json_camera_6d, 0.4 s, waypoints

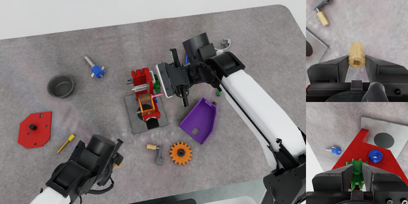R 33 -62 636, -58 10 81, 23 97 5, 18. L -125 189 625, 13 15 98, -58 82 -5, 27. Camera 748, 0 -39 -92
{"right": {"position": [0.033, -0.062, 0.636], "rotation": [0.782, -0.213, 0.586, 0.231, 0.972, 0.046], "gripper": 0.018}, "left": {"position": [-0.125, 0.189, 0.625], "rotation": [0.808, 0.557, -0.193, -0.575, 0.817, -0.049], "gripper": 0.027}}

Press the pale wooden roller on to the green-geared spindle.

{"right": {"position": [0.033, -0.062, 0.636], "rotation": [0.783, -0.214, 0.584, 0.231, 0.972, 0.046], "gripper": 0.000}, "left": {"position": [-0.124, 0.100, 0.587], "rotation": [0.851, 0.313, -0.422, -0.260, 0.949, 0.180], "gripper": 0.000}}
